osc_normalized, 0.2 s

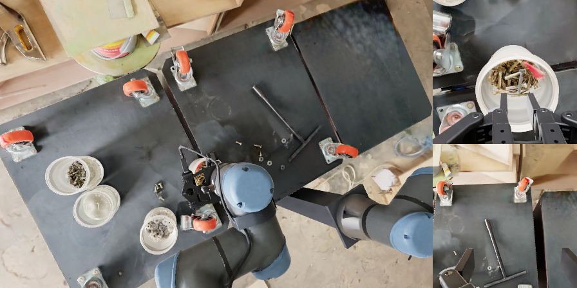R 370 -339 561, 50 2 -86, -1 -100 -3, 88. L 358 112 172, -1 0 -100, 98 -18 -1, 24. Camera 456 212 829, -3 -23 -97, -43 -87 22

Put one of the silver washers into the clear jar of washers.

[0.000, 0.000, 0.000, 0.000, 0.000, 0.000, -1.00, -0.017, -0.153, 0.220, 0.000, 0.006, 0.000, 0.44]
